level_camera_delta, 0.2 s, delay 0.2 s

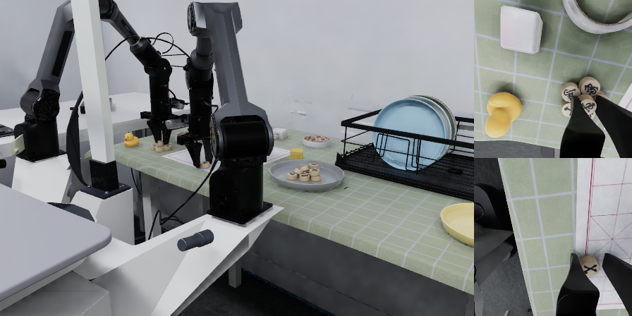R -94 354 1086, 0 100 0, 73 0 68, 38. L -232 342 1264, 0 100 0, 87 0 -49, 23. Camera 372, 0 30 95, 100 0 0

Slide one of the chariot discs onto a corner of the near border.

R500488503501500501501 L500490500500500500493
